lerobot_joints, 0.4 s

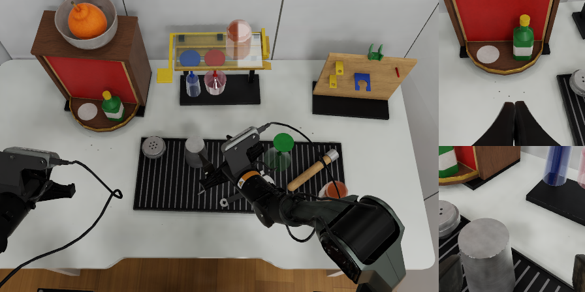R joints 40 108 -39 10 -38 -8, 361 -30 124, 73 50 -45, 57 -82 1, 73. L joints 11 49 -29 -33 25 41, 275 302 259, 81 -11 -58, -14 -99 -1, 0. Camera -2 -38 1001, 39 0 -92, 0 -100 0
{"right_j1.pos": 39.8, "right_j2.pos": 108.1, "right_j3.pos": -39.2, "right_j4.pos": 9.9, "right_j5.pos": -38.3, "right_j6.pos": -7.5, "right_grip.pos": 74, "left_j1.pos": 11.4, "left_j2.pos": 49.4, "left_j3.pos": -29.3, "left_j4.pos": -32.8, "left_j5.pos": 25.1, "left_j6.pos": 41.1, "left_grip.pos": 0}

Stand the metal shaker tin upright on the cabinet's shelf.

{"right_j1.pos": 40.5, "right_j2.pos": 108.1, "right_j3.pos": -39.3, "right_j4.pos": 2.5, "right_j5.pos": -34.7, "right_j6.pos": -3.3, "right_grip.pos": 74, "left_j1.pos": 11.4, "left_j2.pos": 49.4, "left_j3.pos": -29.4, "left_j4.pos": -32.8, "left_j5.pos": 25.1, "left_j6.pos": 41.1, "left_grip.pos": 0}
